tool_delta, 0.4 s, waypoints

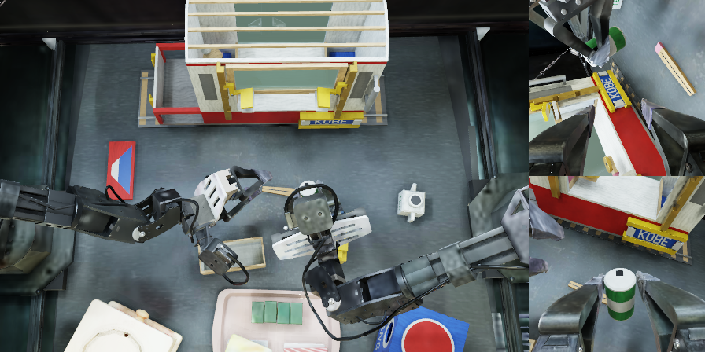R 76 833 202, -15 45 88, 95 -19 26, 29. L -6 834 213, 84 43 34, -37 90 -22, 47. Camera 976, 0 96 26, 100 0 0

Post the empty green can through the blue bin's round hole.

R444496430526459469471 L573551480463537511501
